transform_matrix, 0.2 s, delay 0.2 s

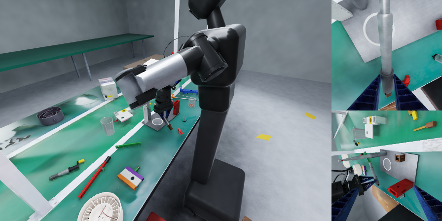R 306 -141 204, 15 77 -62, -7 -62 -78, 103. L 205 135 91, 5 -14 -99, -49 -87 10, 26. Camera -163 769 644, 41 -72 -56, -87 -50 0
right matrix: 0.986 -0.074 0.151 0.306 -0.164 -0.619 0.768 -0.141 0.037 -0.782 -0.622 0.204; gripper: 0.103
left matrix: 0.871 -0.488 0.054 0.205 -0.478 -0.867 -0.142 0.135 0.116 0.098 -0.988 0.091; gripper: 0.026

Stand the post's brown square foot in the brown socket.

right matrix: 0.983 -0.113 0.146 0.297 -0.182 -0.474 0.862 -0.126 -0.028 -0.874 -0.486 0.182
left matrix: 0.828 -0.534 0.169 0.224 -0.481 -0.833 -0.275 0.099 0.288 0.146 -0.947 0.103; gripper: 0.000
